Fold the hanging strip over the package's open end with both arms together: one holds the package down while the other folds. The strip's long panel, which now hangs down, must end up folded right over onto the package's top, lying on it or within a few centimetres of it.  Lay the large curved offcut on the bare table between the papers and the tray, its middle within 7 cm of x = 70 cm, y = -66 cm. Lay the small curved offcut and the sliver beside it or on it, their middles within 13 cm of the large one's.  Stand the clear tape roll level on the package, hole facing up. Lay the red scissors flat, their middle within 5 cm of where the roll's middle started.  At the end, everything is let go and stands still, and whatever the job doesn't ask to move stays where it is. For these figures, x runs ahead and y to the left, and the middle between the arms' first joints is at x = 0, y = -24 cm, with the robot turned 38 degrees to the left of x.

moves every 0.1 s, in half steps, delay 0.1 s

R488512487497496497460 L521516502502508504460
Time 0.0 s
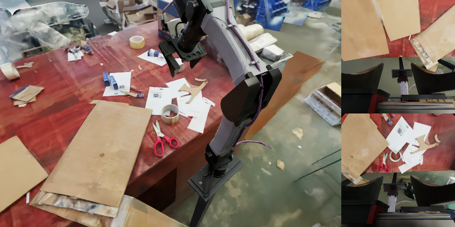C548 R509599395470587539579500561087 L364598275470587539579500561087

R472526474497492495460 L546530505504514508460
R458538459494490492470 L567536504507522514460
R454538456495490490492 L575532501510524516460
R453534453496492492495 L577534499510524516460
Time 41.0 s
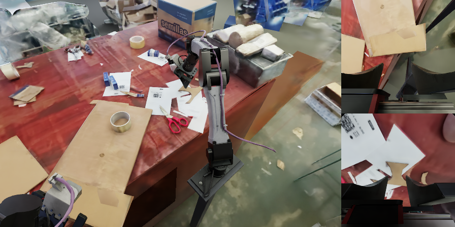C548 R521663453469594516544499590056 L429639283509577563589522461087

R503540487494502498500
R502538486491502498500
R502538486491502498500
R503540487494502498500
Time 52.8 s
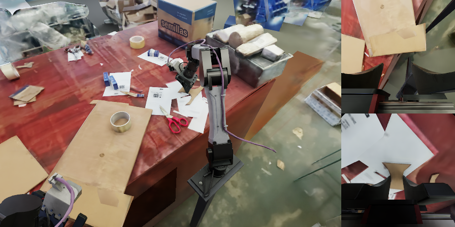C548 R522671449471595515546500589037 L429639283509577563589522461087

R497426510
R495410522512500502490
R494418529516502503490
R495436527516502503490
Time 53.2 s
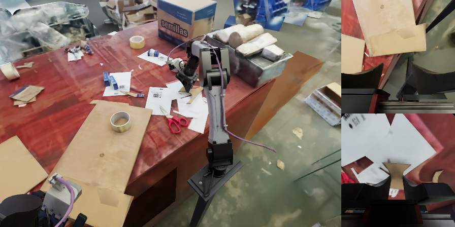C548 R523666447472596508546506589036 L429639283509577563589522461087

R522446524512506502490
R549442526512510502490
R574442534514514502490
R585448535514516502490
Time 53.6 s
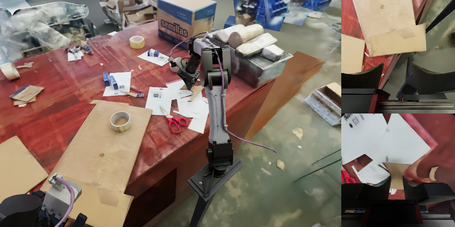C548 R527664448472596509548506587036 L429639283509577563589522461087

R582454533514514502490
R576458531513512500490
R575462529512512502490
R576464531513512500490
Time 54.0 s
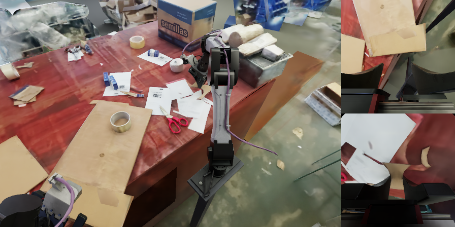C548 R541663450473596512556506582036 L429639283509577563589522461087

R579464530513512500490
R580464529513512500490
R582464530513512500490
R580466529513512500490
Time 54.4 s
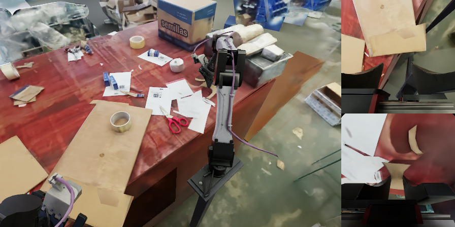C548 R554664452474596514563506577036 L429639283509577563589522461087

R576470531514512499490
R566474530514510499490
R549472526514508499490
R529478525511504499490
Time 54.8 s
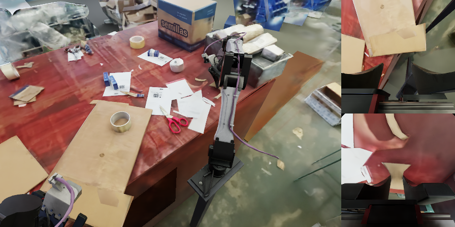C548 R565666454475596516568506573036 L429639283509577563589522461087

R515482526513500500490
R508484525514500499490
R506484524514500499490
R507484514508500499490
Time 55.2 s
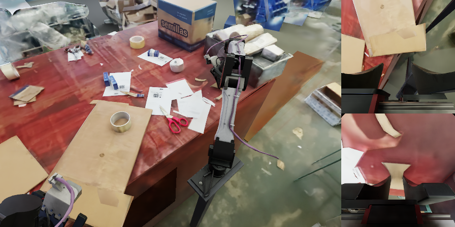C548 R569670456476595518569504572036 L429639283509577563589522461087

R505480510506500500490
R505484510507500501490
R505484512508500499490
R505488510508500499490
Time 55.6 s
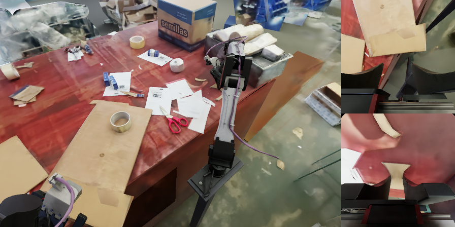C548 R569671457476595518569504572036 L429639283509577563589522461087

R503490505506500500490
R505490504
R503488503
R503488503
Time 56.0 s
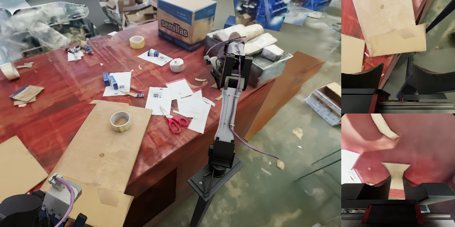C548 R569671457476595520569503572036 L429639283509577563589522461087

R503488503
R503488503
R503488503
R503488503504500501515
R503488503504500501515
R503488503504500501513
R506490500
R506490500
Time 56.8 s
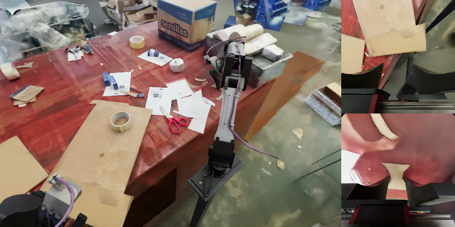C548 R569671458475595520569503572049 L429639283509577563589522461087

R506490500
R506490500
R506490500
R506490500
R506490500
R506490500
R506490500
R506490500
R506490500
R504468495
R504448493
R503428490
R504408495507502498500
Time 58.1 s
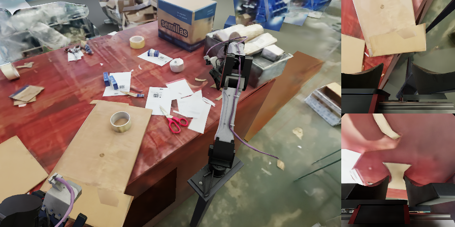C548 R569671457475595519569504573049 L429639283509577563589522461087

R507410514514502496500
R509420523519502496500
R509436521517502496500
R508442515514502496500
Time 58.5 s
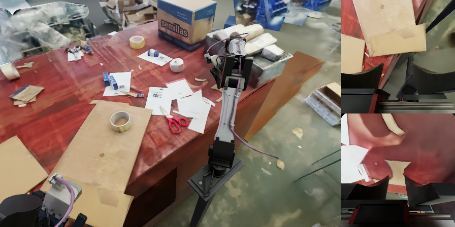C548 R568667454474595515569507572049 L429639283509577563589522461087

R507442516514502496500
R507442516515502494500
R508450515514502496500
R505458510510502498500
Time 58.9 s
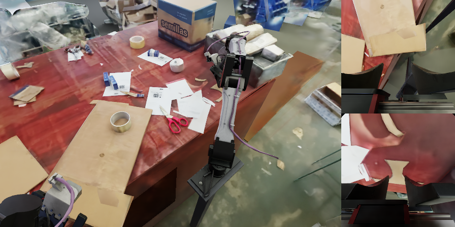C548 R568665455474595516569506572049 L429639283509577563589522461087

R505466510510502498500
R502476504507502498500
R500488500
R498502496
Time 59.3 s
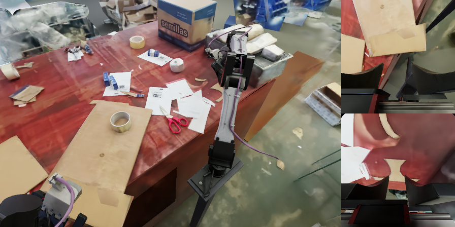C548 R569659457476594523569500572049 L429639283509577563589522461087

R498516493494500500500
R498520493493500502500
R498520493493500502500
R500518494
R500518494
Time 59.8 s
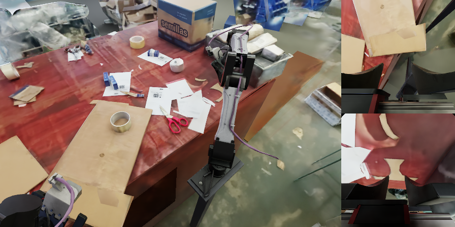C548 R569657457476594523569500572049 L429639283509577563589522461087

R500518497
R500516500
R500514500
R500508503
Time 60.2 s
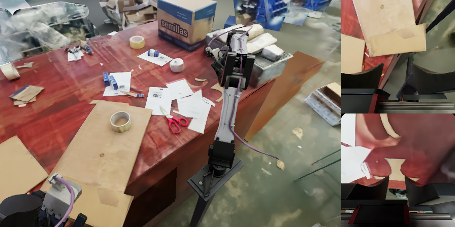C548 R569659456475595521569502572049 L429639283509577563589522461087

R500498506
R502490507
R502490504
R500492503
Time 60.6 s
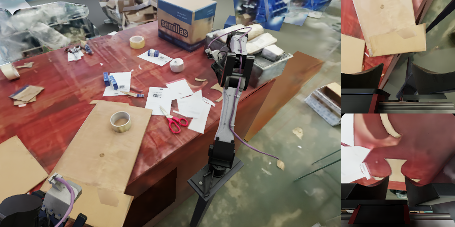C548 R569661456475595520569503572049 L429639283509577563589522461087

R500496500
hold
R480496512506494505500
R457496523511488512500
R433496533514482520500
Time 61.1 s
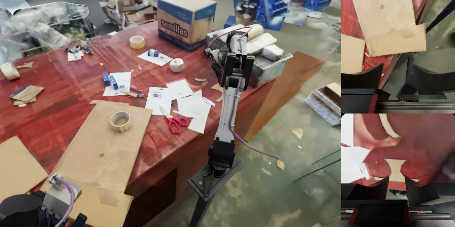C548 R569660457475594522569502572049 L429639283509577563589522461087

R418498535518480525500
R404502539519474527500
R395506534515472529500
R418506517508476522500
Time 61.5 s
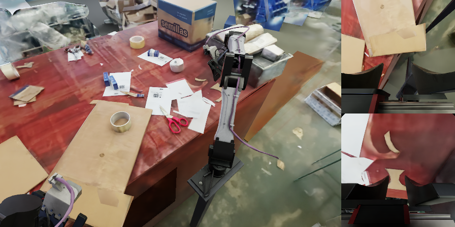C548 R561659463465589530565500576049 L429639283509577563589522461087

R426510516509478521500
R434516523510480519500
R434518520509480521500
R440522509503482515500
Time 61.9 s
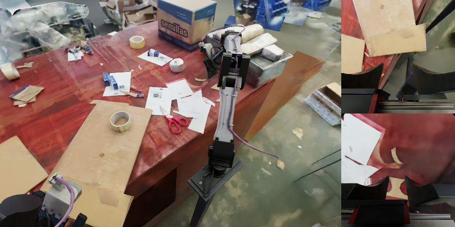C548 R554658467455583533559500581049 L429639283509577563589522461087

R444522508502484513500
R450518510505486512500
R451516508505486512500
R452522501500486513500
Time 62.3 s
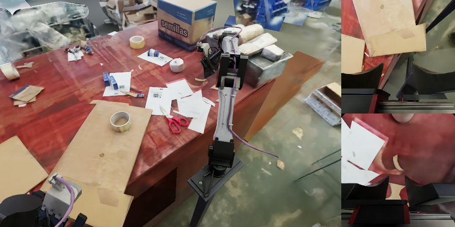C548 R549659469451580534556500583049 L429639283509577563589522461087

R453522500498486512500
R453524502499486510500
R454518505502486510500
R458510506504488508500
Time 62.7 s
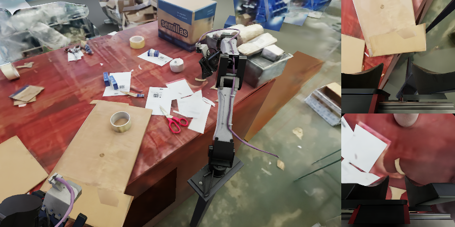C548 R546661470446578532553502585049 L429639283509577563589522461087

R466506506505488507500
R471508504503490505500
R472508502502490504500
R473510501502492504500
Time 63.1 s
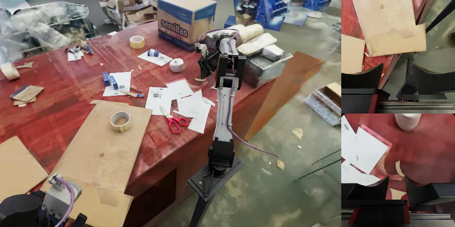C548 R545660470444577532552502585049 L429639283509577563589522461087

R475510502502492504500
R477510499500492503500
R484512494497494503500
R494510495
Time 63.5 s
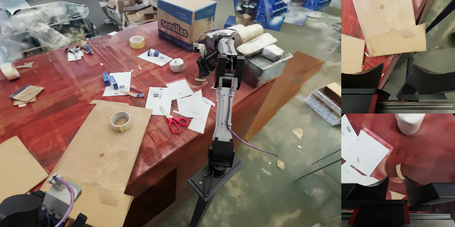C548 R542661471442575532549501587049 L429639283509577563589522461087

R501504496
R503500497
hold
hold
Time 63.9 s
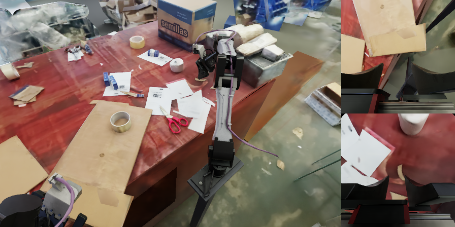C548 R541662471441575530548502588049 L429639283509577563589522461087

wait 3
R502514507
R501526511
R502528513
R502530507
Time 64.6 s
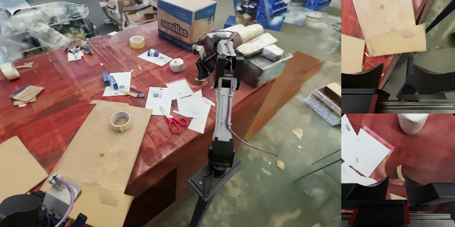C548 R541664471441575530548502588049 L429639283509577563589522461087

R501526508
R501520508
R500522503
R500522500
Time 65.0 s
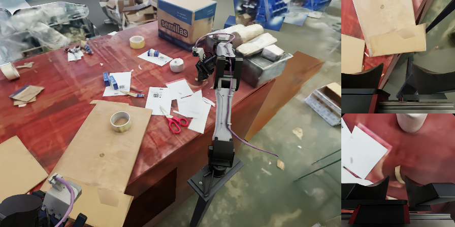C548 R541667473442575531548501588049 L429639283509577563589522461087

R498526496
R498530496
R498530493
R498526490
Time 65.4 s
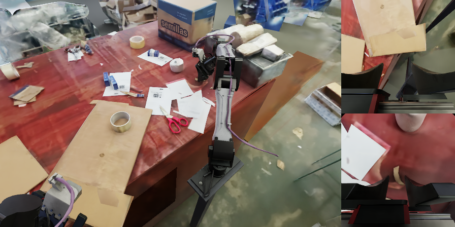C548 R541669474442575532548500588049 L429639283509577563589522461087

R498522490
R499518492
R498514493
R498514493
